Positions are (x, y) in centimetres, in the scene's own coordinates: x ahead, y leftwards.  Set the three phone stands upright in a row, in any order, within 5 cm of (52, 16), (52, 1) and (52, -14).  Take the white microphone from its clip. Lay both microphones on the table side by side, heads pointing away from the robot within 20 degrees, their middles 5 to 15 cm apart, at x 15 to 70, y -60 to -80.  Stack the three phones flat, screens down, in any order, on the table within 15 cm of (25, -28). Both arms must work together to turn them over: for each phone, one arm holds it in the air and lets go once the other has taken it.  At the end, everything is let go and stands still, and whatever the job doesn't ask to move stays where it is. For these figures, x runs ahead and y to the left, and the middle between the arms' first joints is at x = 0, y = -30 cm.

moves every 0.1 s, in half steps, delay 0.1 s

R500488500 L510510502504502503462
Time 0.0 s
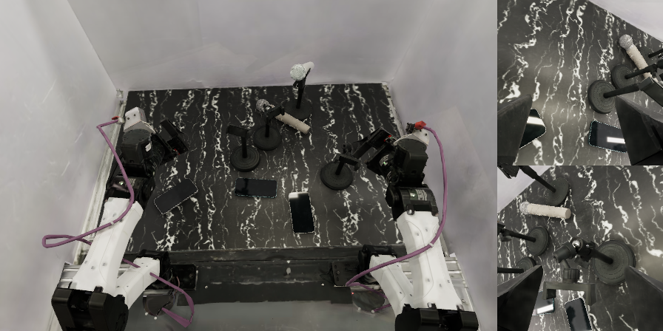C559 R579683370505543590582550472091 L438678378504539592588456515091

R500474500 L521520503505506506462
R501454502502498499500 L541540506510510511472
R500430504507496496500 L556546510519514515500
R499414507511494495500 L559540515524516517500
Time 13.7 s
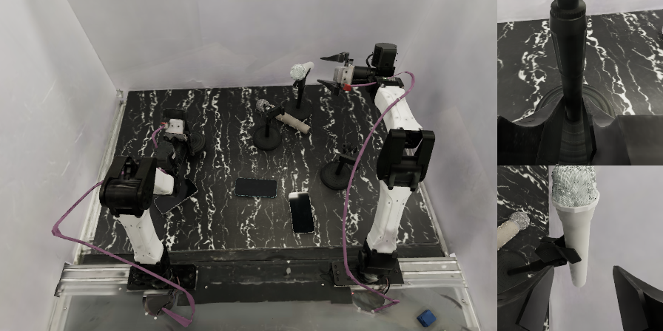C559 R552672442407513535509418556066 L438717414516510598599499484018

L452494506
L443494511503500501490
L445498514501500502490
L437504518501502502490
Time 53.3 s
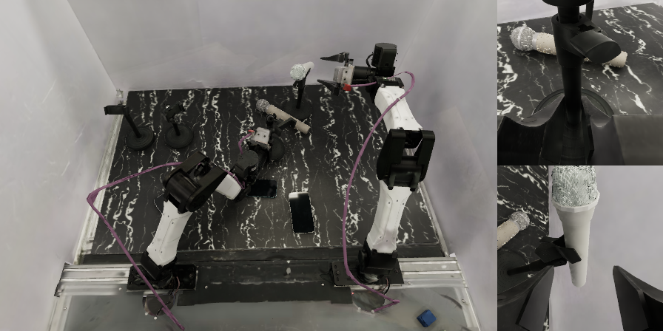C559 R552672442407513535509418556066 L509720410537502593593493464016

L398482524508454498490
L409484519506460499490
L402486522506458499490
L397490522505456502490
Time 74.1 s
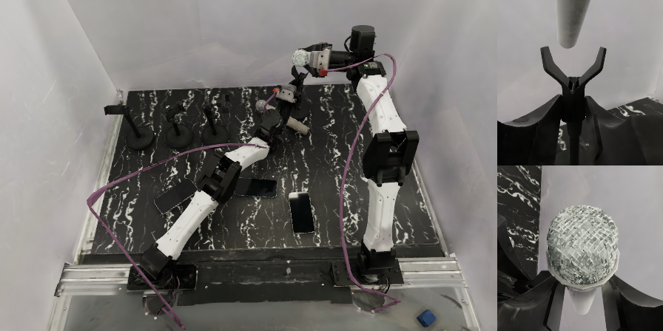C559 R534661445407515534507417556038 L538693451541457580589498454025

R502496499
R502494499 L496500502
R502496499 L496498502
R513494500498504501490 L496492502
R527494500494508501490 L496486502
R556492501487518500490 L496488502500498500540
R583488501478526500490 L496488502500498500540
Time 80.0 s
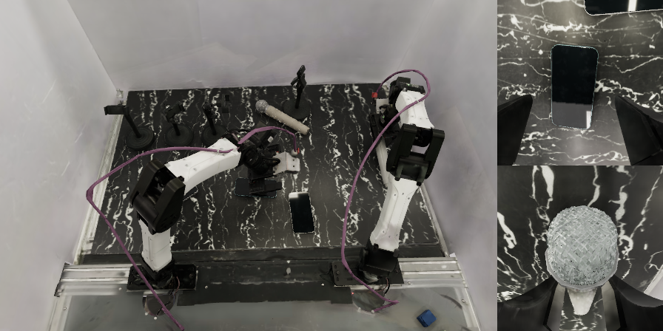C559 R612731406499599511600500505038 L506720365545589505497506400090

R517550471485510496490 L479520466486506521500
R517552471485508496490 L480520465487506520500
R517552471485508496490 L483522470487506518500
R516550470485508496490 L483524475488504517500
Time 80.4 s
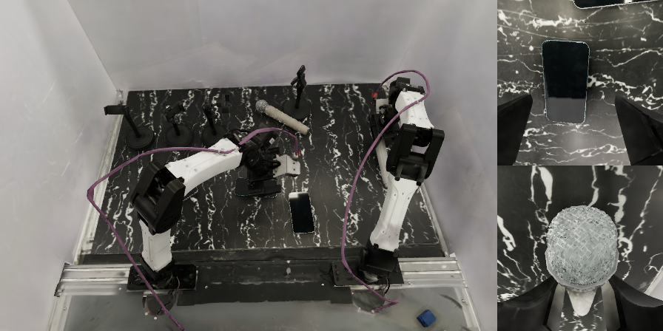C559 R612731406499599512600500505038 L505720362542591502495505400090

R516548470485508496490 L483524479489504514500
R516546470485508496490 L485522483491502513500
R517544471485508496490 L487522482490502512500
R517542471485508496490 L487522482490502512500
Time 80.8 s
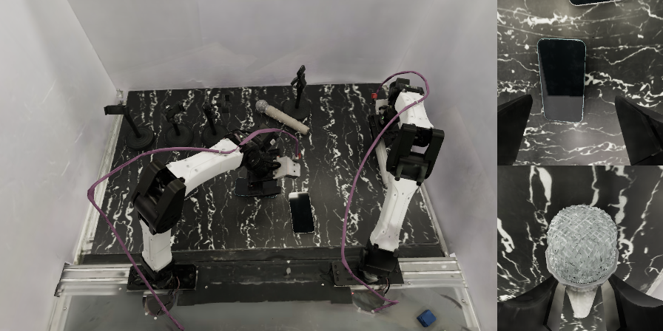C559 R612733405500599511600500505038 L504720362541591501494504400090

R515540472486508498490 L489518483492502511500
R510528479490506498490 L492512488495502507500
R506512490496504500490 L497502495
hold
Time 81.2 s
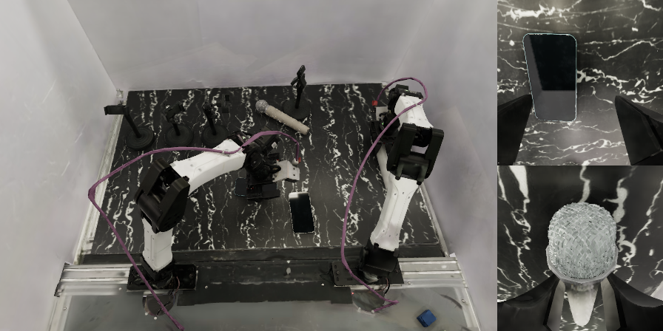C559 R614738402501600504600499502038 L503723359536593497493499400090

R500496504
R499496503
R499496503
R499496503
R499496503
R499496503
R499496503
R499496503
R499496503
R499496503502500499525
R499496503502500499525
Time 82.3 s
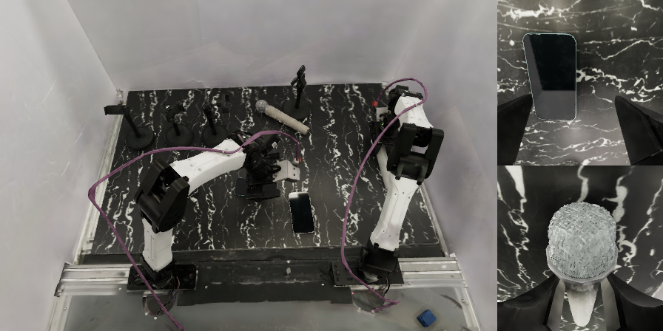C559 R614738402501600504600499501038 L503722360537593497493500400090

R499496503502500499524
R499496498
R498496496
R497496495
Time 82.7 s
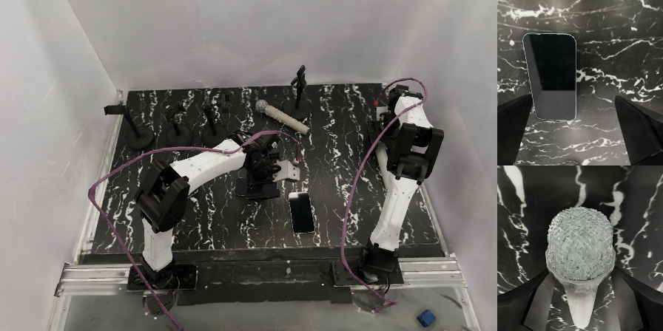C559 R615738403501600506600499501061 L503722360537593497493500400090

R498496496
R498492496
R498486496
R498464496
R498442496
R484418499504492498500
R470400503510488497500
R445408498518478496500
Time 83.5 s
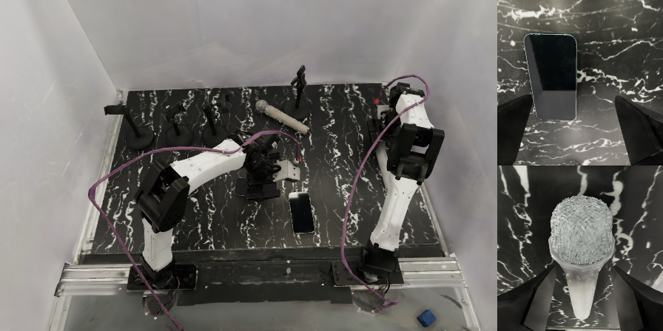C559 R614733401501600505600499501061 L503722360537593497493500400090

R421416499525468496500
R418440496522466496500
R416458511525462496500
R419474520528462497500
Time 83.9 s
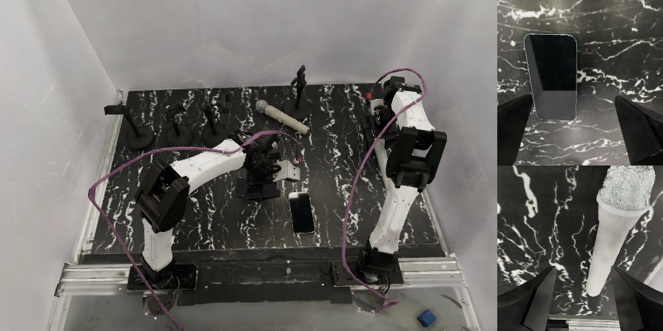C559 R603722399502599513599496514061 L503722360537593497493500400090

R427482519526464498500
R419478529528464497500
R413470545530466498500
R405470552531466500500
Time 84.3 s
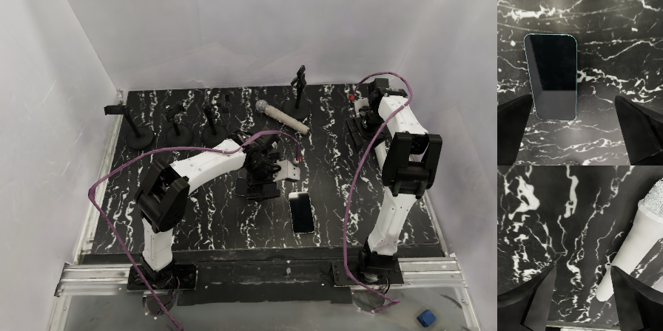C559 R591721399501598521596493528061 L503722360537593497493500400090

R429478542525474501500
R430482539522474500500
R429480542522474500500
R414478547525470501500
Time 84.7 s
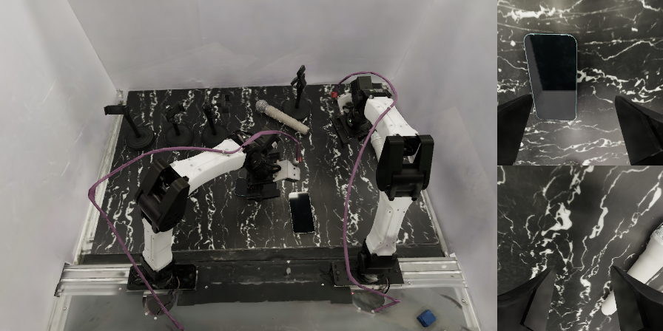C559 R581720404499596529592490537061 L503722360537593497493500400090

R423478543524472499500
R421480548525472501500
R424482553527472500500
R418482561528470502500
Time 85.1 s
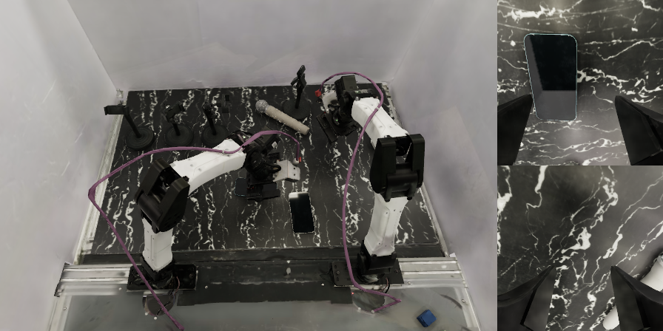C559 R570719408495593536587487547061 L503722360537593497493500400090

R427486554525474501500
R426492562525474501500
R424496571525472501500
R417502584526470503500
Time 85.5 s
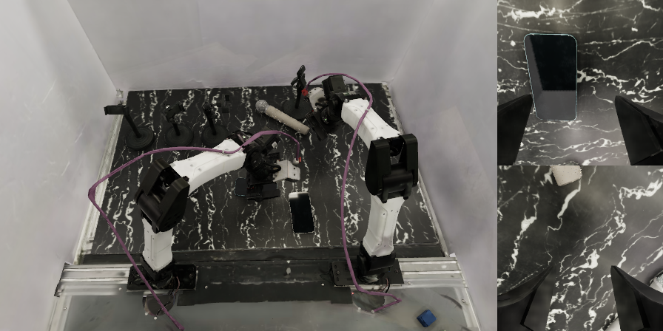C559 R560717413490590543582482555061 L503722360537593497493500400090

R425502578523472502500
R422502577526472503500
R418498577526470503500
R409496586529468504500
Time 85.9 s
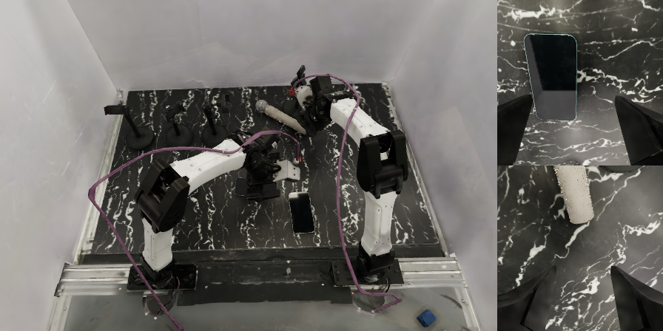C559 R551720420486587548575478562061 L503722360537593497493500400090

R416494578527472505500
R418498570525472505500
R426496563522474505500
R430492566524474504500
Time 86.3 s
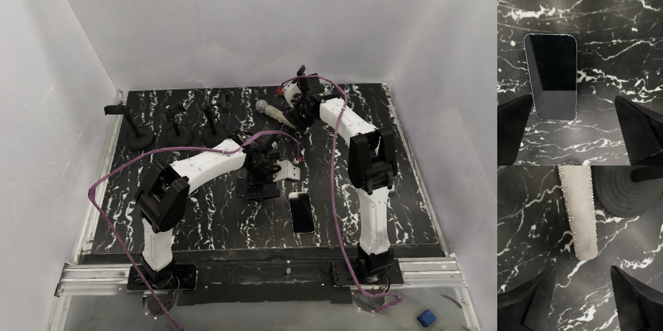C559 R542721427480583552569474568061 L503722360537593497493500400090

R433492562522476505500
R438494551520478504500
R444494545518480505500
R450492543518482505500
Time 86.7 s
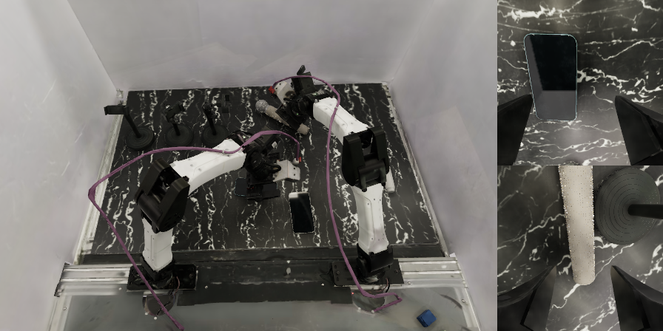C559 R536722432476580555564470571061 L503722360537593497493500400090

R453492541516484505500
R455492540516484505500
R454492538515486504500
R453492537515484504500
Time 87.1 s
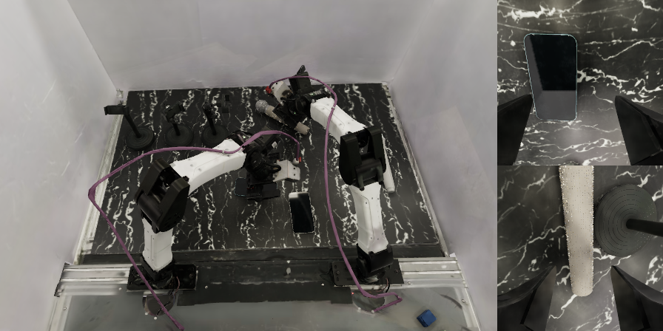C559 R534722435474579556562469572061 L503722360537593497493500400090

R456492533513486505500
R462492528513488505500
R468492525511490504500
R470492526511490504500
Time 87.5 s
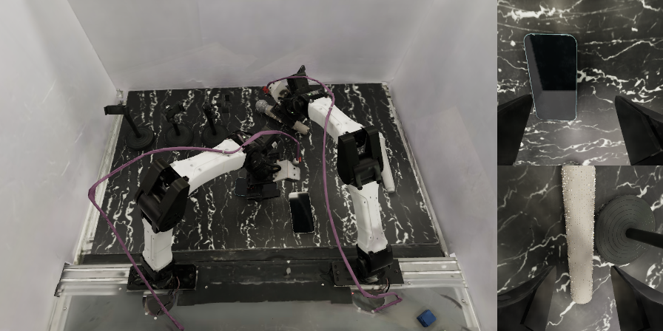C559 R532722436473578557560468573061 L503722360537593497493500400090

R471494523511490504500
R471494523511490504500
R475496517508492503500
R482496513505494502500
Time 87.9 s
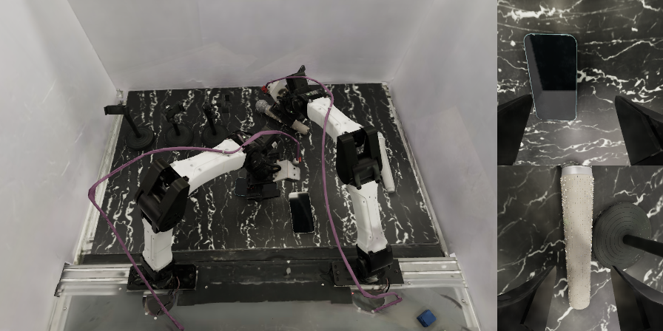C559 R530722438471576558558466574061 L503722360537593497493500400090

R491494509
R498494505
R503498501
R504500500
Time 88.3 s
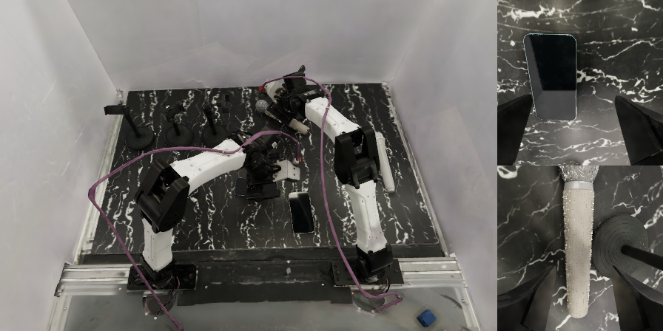C559 R528721439469575559557465574061 L503722360537593497493500400090

R504500498
R504500498
R504500498
R504500498
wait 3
R504502498
R502504499498500505500
R500506500498498510500
R493518508497496517500
R483530515496494524500
R477552529495498521500
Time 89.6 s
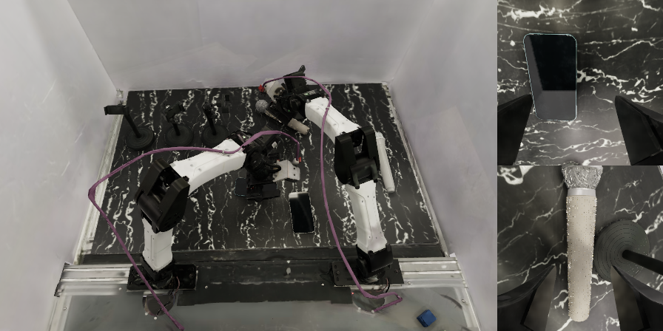C559 R526720440464572558556467576061 L503722360537593497493500400090

R473572540492500515500
R469572542494502510500
R470556535497502508500
R478532522496502506500
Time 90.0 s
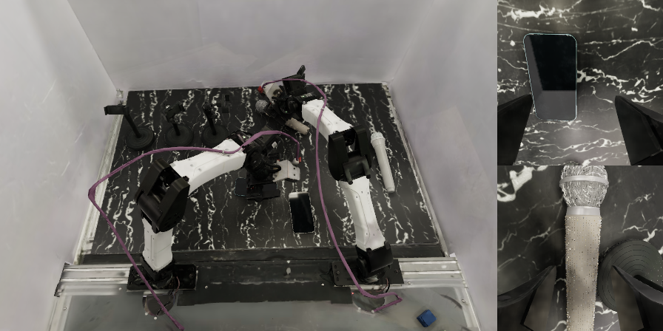C559 R523733446461573556557472577061 L503722360537593497493500400090

R481512521499502507500
R483504515501502506500
R488512504496502504500
R491516496495502503500
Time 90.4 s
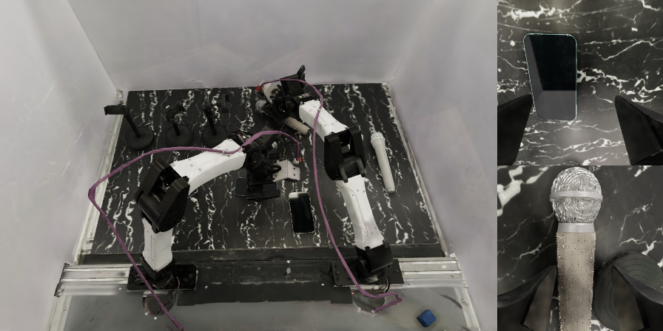C559 R521733450460571558558471576061 L503722360537593497493500400090

R491516496495502503500
R494514492493502504500
R494514492493502504500
R494514492493502504460
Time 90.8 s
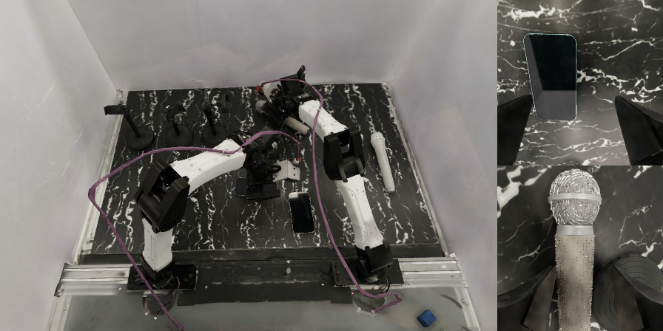C559 R521733450460570558558471576061 L503722360537593497493500400090

R494514492495502503460
R494512492494502501460
R495510494496502500462
R495510494496500500462
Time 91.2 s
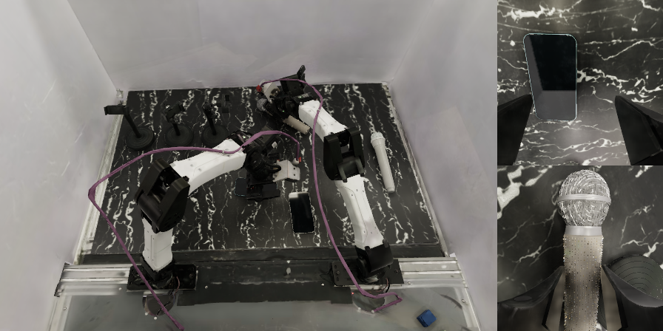C559 R521734450459571558559472575039 L503722360537593497493500400090

R496510493496500500462
R500502487
R506496481
R515478468
R526462454
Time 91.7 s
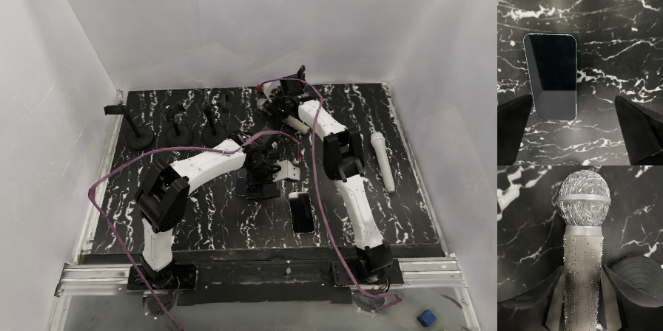C559 R521734450459570558560472575039 L503722360537593497493500400090

R531456449
R529450459
R522450480
R519450493507500501490
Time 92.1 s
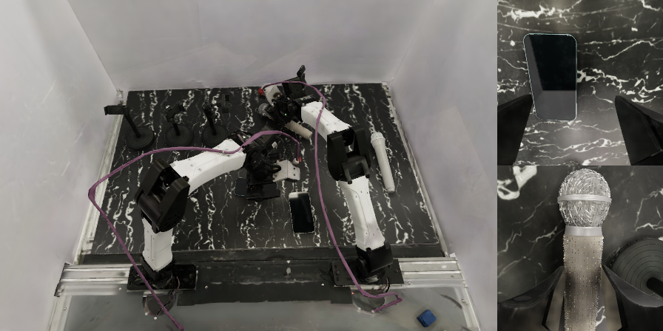C559 R523734443460574554559476577039 L503722360537593497493500400090

R518450500507500501490
R516450501509500500490
R517450503510500502490
R514450502510500502490
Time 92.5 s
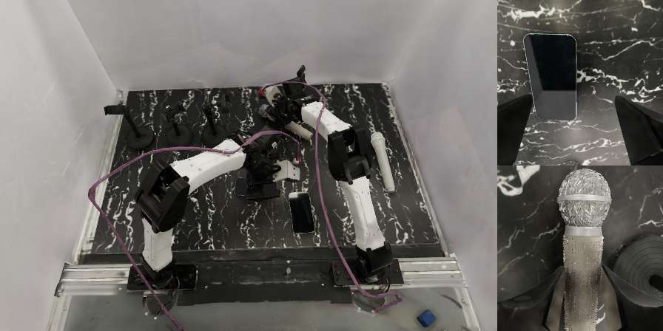C559 R523734442460574553559476577039 L503722360537593497493500400090

R513450505510500502490
R505452511510498502490
R504460513510498502490
R504476512507500501490
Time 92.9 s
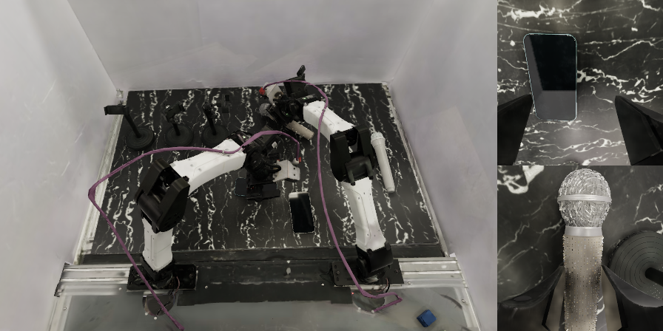C559 R524729441459573555559476577039 L503722360537593497493500400090

R504490509
R501496506
R498498505
R498498505
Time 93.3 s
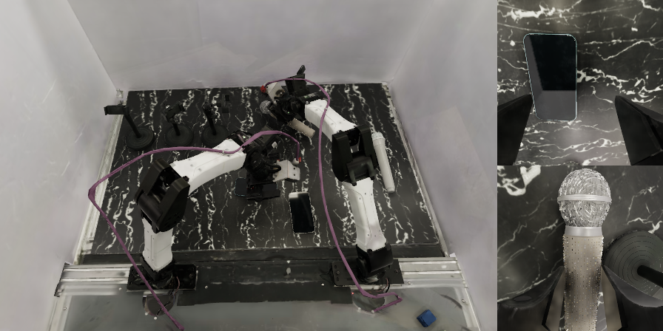C559 R524728442459572556559475577039 L503722360537593497493500400090

R498498505
R498498505
R498498505
R498498505
R499498503
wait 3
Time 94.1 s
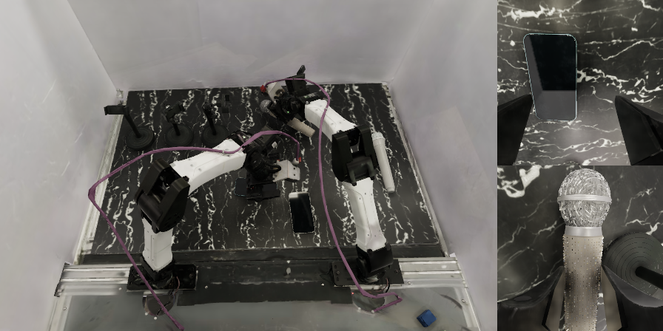C559 R524727442459572556559474576039 L503722360537593497493500400090

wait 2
R512502492498504501490 L499500507
R524502486498508501490 L499500516
R547504468496516504490 L499500525
R572502455495524507490 L501498533
R577496457496526509490 L503490538
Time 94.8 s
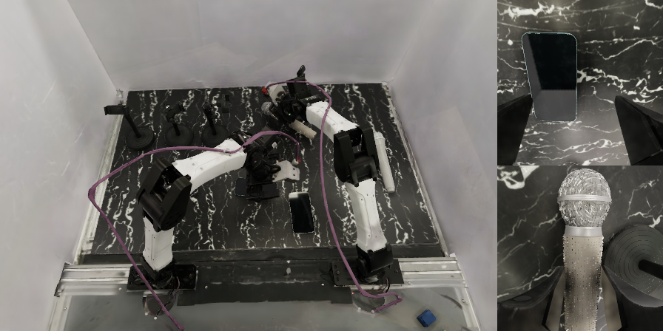C559 R528729438461573556562476575039 L502725361535594496494498400090

R580492463498530510490 L506484535
R576492464499532512490 L507482528
R575502454495532513490 L506484521
R553508463495524512490 L508486516
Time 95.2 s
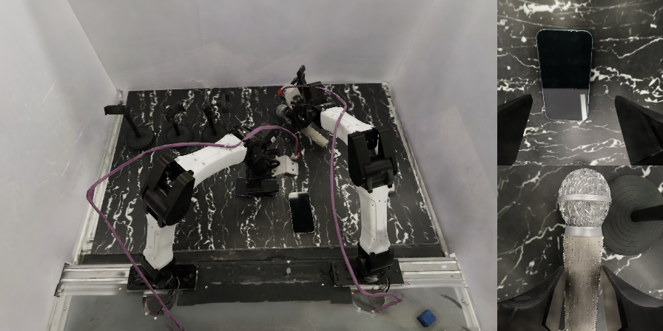C559 R541726431466572561572478566039 L502724365535594497494499400090

R556508463495526512490 L508486512
R560510463495528512490 L508486507
R572514447492530511490 L507484505
R558512460493524508490 L508484507
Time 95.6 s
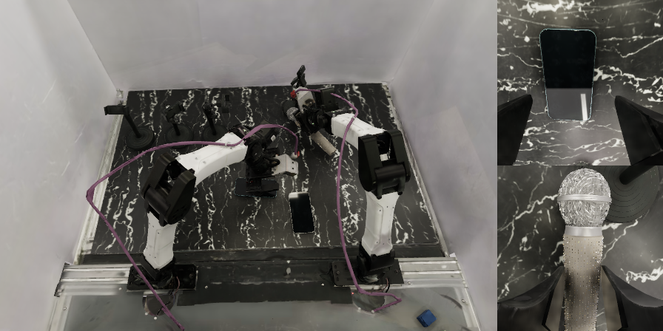C559 R550727425470572563580482558039 L502724366535594497494499400090

R559508462494526510490 L508484507
R561510461494526510490 L508486507
R573520444490530512490 L504492503
R557520454491524509490
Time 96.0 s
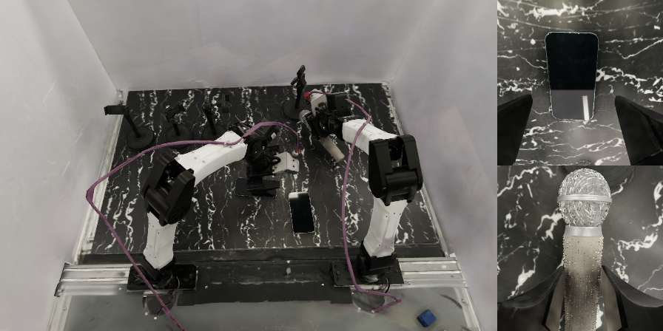C559 R559726420476571566586485548039 L503722367537593497493500400090

R559518457492526511490
R558516455494526510490
R572522442490530512490
R555520453491522509490
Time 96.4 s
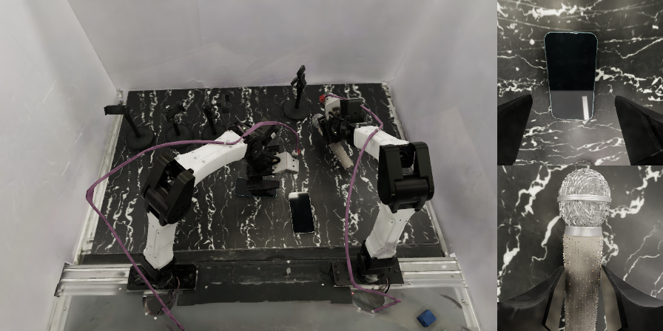C559 R569725413481572567592489538039 L503722367537593497492500400090

R558518455492524511490
R556522452490524512490
R567528438488528512490
R550526448488522512490
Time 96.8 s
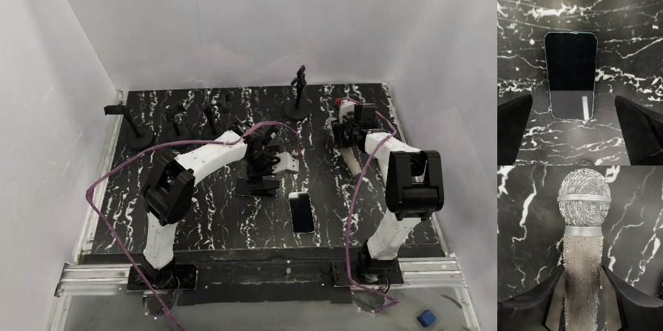C559 R579725408487572569596491527039 L503722367537593497492500400090

R546526453490522512490
R535530458490518512490
R534536452488518512490
R526534458487514511490
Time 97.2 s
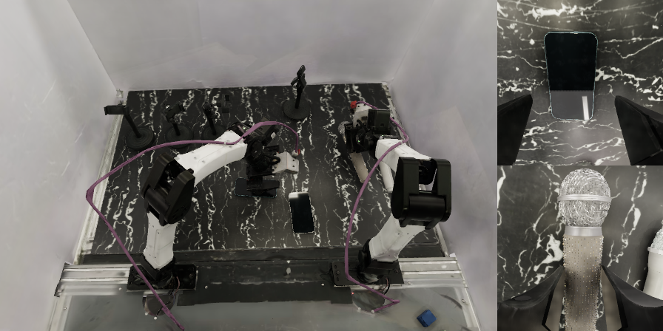C559 R587725403493572569598494517039 L503722367537593497492500400090

R522538467490512512490
R509544473492508511490
R500550473491504509490
R497550477491502509490
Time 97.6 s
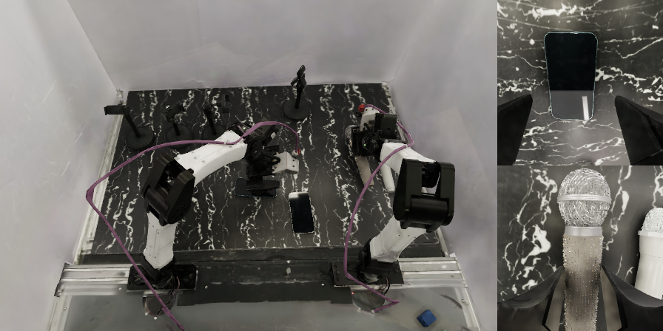C559 R591727400495573569599495512039 L503722367537593497492500400090

R494546483493502508490
R495548485493502508490
R494554483491502509490
R493556481488502508490
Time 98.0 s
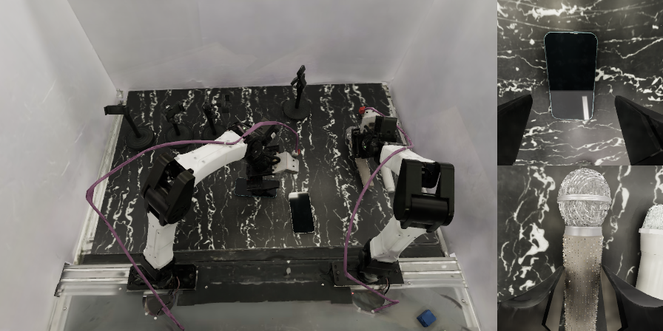C559 R591728400495571570599495512039 L503722367537593497492500400090

R493560481487502509490
R492560479487502509490
R491558478485502510490
R493554477485502510490
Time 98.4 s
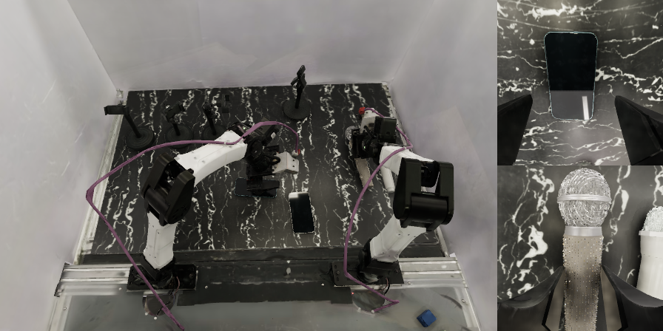C559 R591729401496571571599495511039 L503722367537593497492500400090

R491552478487500509490
R491552478487500509490
R491552478487500509490
R493546477486502507490
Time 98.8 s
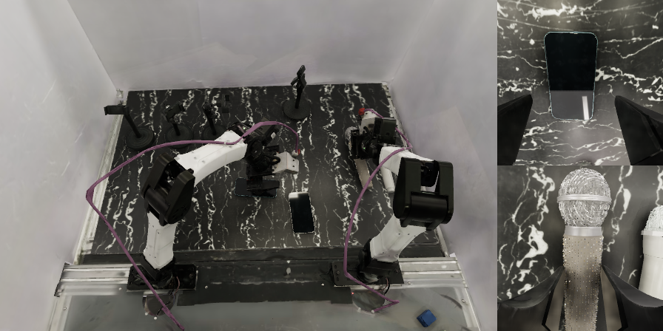C559 R591732400494572569599497512039 L503722367537593497492500400090

R496530484489502505490
R498512492495500503490
R498510492
R498510492
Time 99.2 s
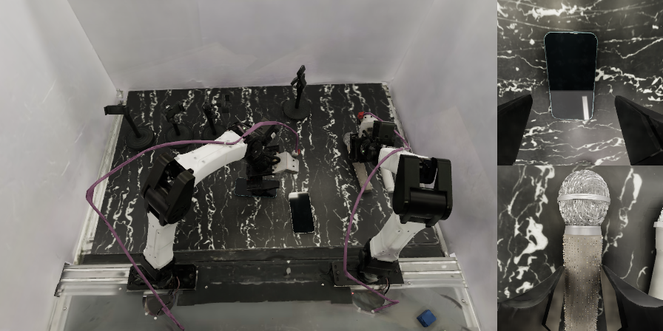C559 R591734399493573568599499511039 L503722367537593497492500400090

R498510492
R496510493
R496510493
R498508492
R498510492
R498508492
R496508493
R498508492
R499508494
R501508493
R499504494496500500524 L501510502
R499500494496500500524 L501518506
R499496494496500500523 L502540508
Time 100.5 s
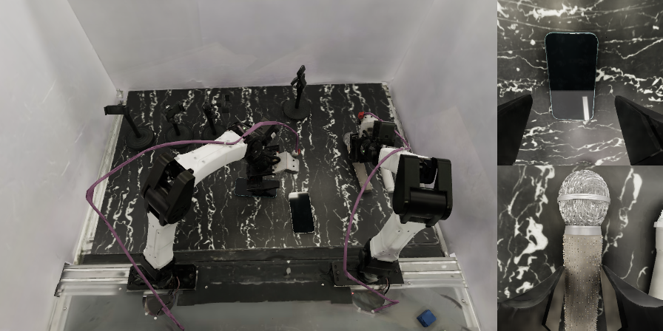C559 R590736397493576565599500511059 L504723367537593497492500400090

R502474504 L500560509499498503500
R504436518513500498500 L497572504
R504412521514500497500 L496576500
R494388519513498505500 L496562500
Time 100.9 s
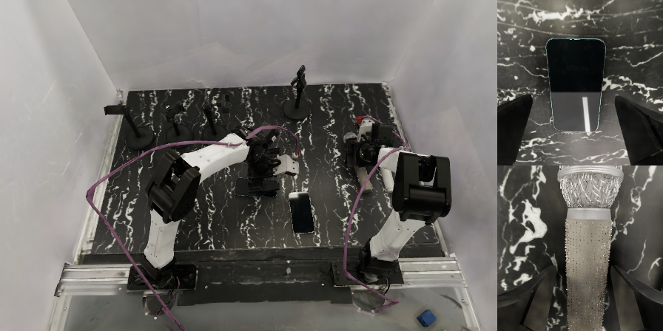C559 R590738394492579560599502511062 L504731368536593497493499400090

R485362523516498510500 L497550504
R465356529519494524529 L499540503
R448366521519492538529 L496536502
R432384511515490548520 L495532498
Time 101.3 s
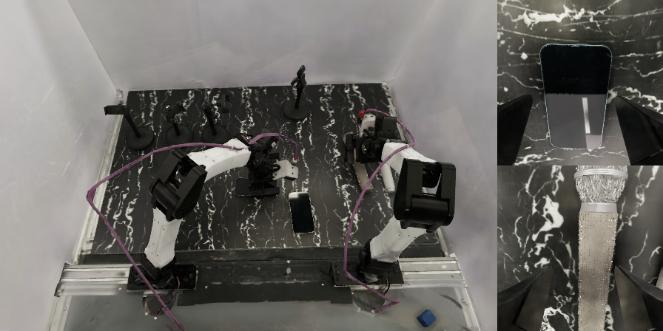C559 R586727393483579559599511513089 L504737368537593497493500400090

R425398502511490553500 L495528498
R421396503512490556500 L492520497
R419388507515488557500 L491516496
R421386512518488558500 L490514494
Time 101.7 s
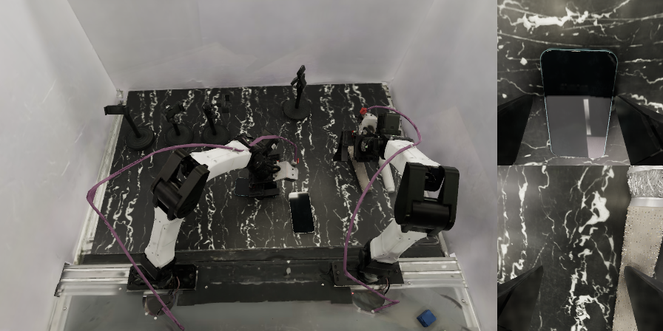C559 R575724389461576553592537515090 L505739369538593498493501400090

R423386516518488558500 L489512492
R425390524518488558500 L489512492
R427394528518486558500 L489512492
R427398532520486559500 L490510494
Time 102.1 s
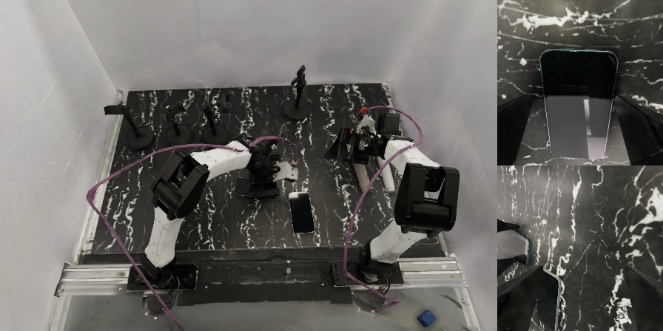C559 R564717387440564549578561515090 L504740369537593498493500400090

R427406536520486559500 L492506497
R426408535519486560500 L492506497
R419410529517484561500 L492506497
R411404524515482562500 L494506496
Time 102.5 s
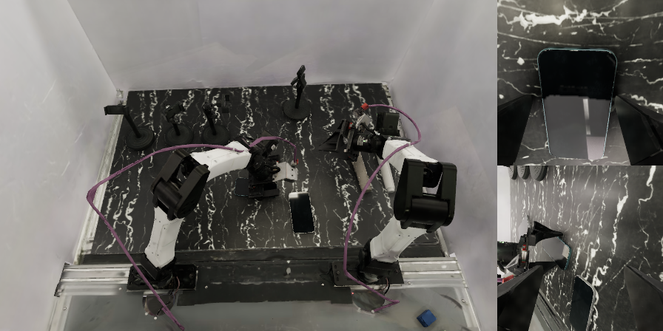C559 R555712390424545547557580516090 L504740369537593498493500400090

R410394525515482562500 L494506496
R434402524520484544500 L494506496
R437398522520486541500 L494506496
R441398520521488539500 L494506496
